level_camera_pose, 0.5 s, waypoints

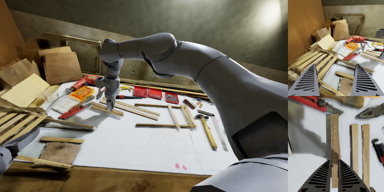R -101 570 545, 1 100 0, 26 0 96, 20. L -347 409 214, -33 50 80, 92 0 38, 119. Base. Head -26 41. Camera 617, 13 61 78, 98 -21 0
R475642386501600500526500596020 L413602303467550580592500538119 B500500500 E500500

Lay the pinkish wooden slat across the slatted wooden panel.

R477633387500600500528500596013 L413602304467550580592500538119 E500499
